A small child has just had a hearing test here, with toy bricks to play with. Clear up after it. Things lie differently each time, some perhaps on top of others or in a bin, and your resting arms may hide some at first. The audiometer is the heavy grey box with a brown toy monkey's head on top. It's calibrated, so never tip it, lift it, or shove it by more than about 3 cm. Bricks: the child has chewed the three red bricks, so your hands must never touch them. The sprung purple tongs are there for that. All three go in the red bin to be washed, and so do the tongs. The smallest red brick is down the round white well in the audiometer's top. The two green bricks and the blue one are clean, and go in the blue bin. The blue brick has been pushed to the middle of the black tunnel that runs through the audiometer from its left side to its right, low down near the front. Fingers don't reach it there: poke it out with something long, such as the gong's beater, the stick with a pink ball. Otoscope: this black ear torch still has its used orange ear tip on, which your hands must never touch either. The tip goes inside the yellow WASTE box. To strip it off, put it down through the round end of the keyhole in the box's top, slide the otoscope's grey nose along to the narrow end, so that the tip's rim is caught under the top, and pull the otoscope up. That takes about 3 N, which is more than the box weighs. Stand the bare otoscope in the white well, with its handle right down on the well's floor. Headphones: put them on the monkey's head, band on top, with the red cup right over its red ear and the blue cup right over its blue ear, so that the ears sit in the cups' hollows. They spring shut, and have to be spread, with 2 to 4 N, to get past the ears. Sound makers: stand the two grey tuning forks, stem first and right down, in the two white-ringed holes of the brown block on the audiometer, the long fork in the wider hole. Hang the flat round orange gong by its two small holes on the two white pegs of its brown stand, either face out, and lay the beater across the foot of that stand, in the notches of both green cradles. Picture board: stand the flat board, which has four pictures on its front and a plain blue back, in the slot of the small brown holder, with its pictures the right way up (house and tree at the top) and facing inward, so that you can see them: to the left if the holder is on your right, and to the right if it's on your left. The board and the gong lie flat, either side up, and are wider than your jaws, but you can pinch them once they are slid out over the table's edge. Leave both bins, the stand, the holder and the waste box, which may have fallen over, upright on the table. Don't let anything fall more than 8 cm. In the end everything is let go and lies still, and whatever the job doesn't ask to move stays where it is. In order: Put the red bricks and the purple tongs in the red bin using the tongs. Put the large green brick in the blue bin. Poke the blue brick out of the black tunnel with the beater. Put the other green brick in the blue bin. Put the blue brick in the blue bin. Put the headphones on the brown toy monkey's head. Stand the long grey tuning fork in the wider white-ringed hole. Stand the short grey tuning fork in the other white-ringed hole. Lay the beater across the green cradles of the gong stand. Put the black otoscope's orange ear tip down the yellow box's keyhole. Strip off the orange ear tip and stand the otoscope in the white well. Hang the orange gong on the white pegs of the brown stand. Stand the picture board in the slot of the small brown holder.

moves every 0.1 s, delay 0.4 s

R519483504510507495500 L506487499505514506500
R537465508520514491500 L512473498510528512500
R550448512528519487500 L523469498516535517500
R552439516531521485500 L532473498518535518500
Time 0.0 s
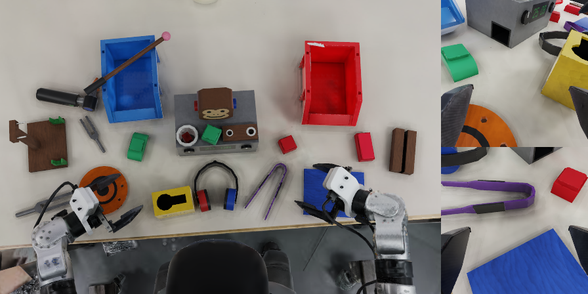C575 R549725288427555540551505586082e577694224 L458724285579525556560484422083e438703218

R552438514530522484500 L541479499522533519463e489485529
R552439512530523483500 L546483501525532520463e492484531
R554440510528524482500 L550488501527530519477
R555440508527524481500 L552490502528529518495
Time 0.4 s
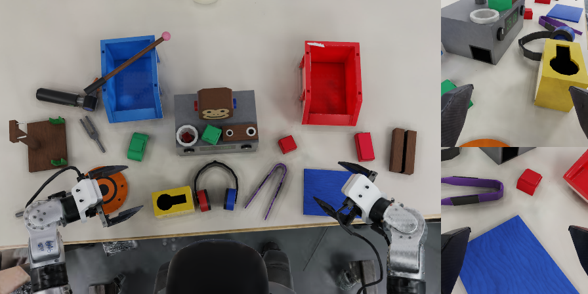C575 R561716289441553561564484575082e577692217 L463715285589531534534503406083e434699225

R536459504517516487500 L550494502529528520500
R518479501509508493500 L550497503530527520500
R506492500503502498500 L547503503530526521500e514489539
R504496499 L544507503531526521500e517487538
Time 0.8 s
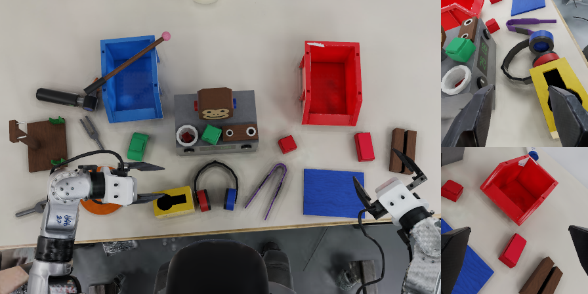C575 R579697293471536589575451545082e576691211 L479708287588546510492536407046e433695237

R503496499 L540513502530526523500
R503497499 L539516502529526523500
R502498499 L536517504530525523500
L534518505530524524500
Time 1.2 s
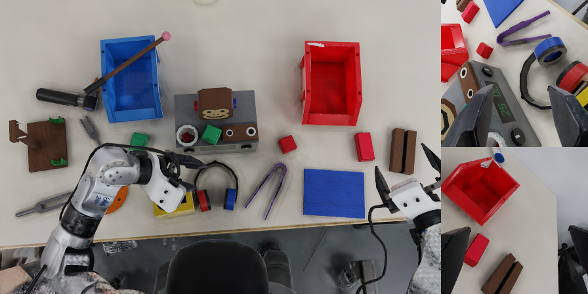C575 R585690294482528594574441532082e576691210 L496706289577564503453559435046e438693251

L533519506530524525500e535482528
L532518507530524525500e538479525
L531519507531523525500
L532519506530523524500
